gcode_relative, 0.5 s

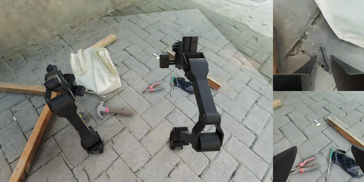R 351 -211 282, 78 0 -63, 1 -100 2, 86. L 332 385 30, 26 -3 -97, -22 -98 -3, 20. Camera -172 18 827, 53 -3 -85, -5 -100 1

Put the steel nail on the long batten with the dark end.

T2 G91 G1 X-0.9 Y-0.2 Z-8.9 A0.0 B0.1 C-0.2 S20.5
